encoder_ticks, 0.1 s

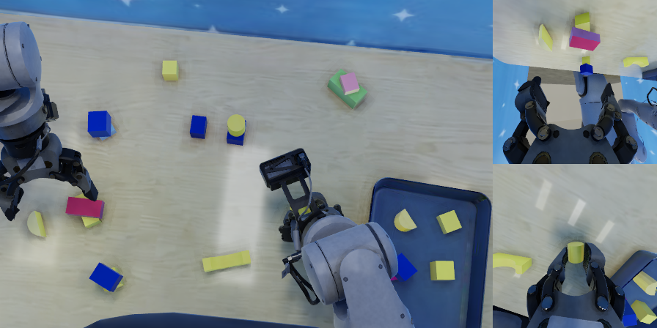R joints -85 -82 64 -105 -86 -2 74, 364 -71 26, 37 21 -90, 50 -87 0, 29. L joints 0 -42 23 -76 -31 37 -83, 313 289 121, -54 -18 -82, 31 -95 0, 101. Camera 197 -4 1020, 23 3 -97, 14 -99 0
1085,1111,2772,852,1070,2031,2889,29,2050,1567,2306,1188,1690,2468,1099,101

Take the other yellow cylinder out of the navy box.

1083,1112,2772,863,1070,2031,2881,12,2050,1567,2306,1188,1690,2468,1099,102
